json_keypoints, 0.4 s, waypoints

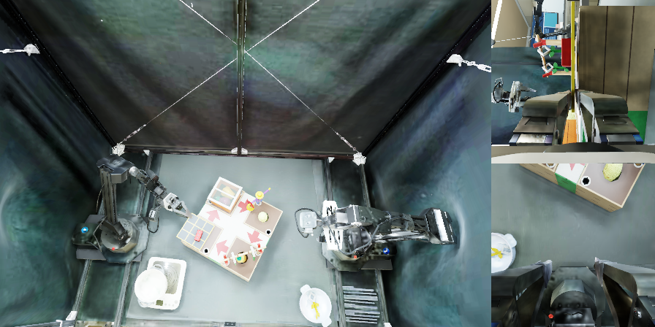R -2 -289 286, 1 22 -97, 100 0 1, 44. L 82 187 97, -62 -78 0, 0 0 -100, 3. Camera -220 -21 1244, 43 -1 -90, 3 -100 3
{"right": {"points": [-3.7, -315.6, 402.6, -34.3, -288.8, 285.3, 29.7, -289.0, 286.0]}, "left": {"points": [156.4, 280.8, 96.7, 81.6, 186.9, 85.3, 81.7, 186.9, 108.5]}}

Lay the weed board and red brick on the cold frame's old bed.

{"right": {"points": [-3.4, -315.5, 402.6, -33.8, -289.2, 285.2, 29.8, -289.3, 285.9]}, "left": {"points": [155.0, 281.8, 92.2, 81.6, 186.8, 82.9, 81.7, 187.0, 102.9]}}
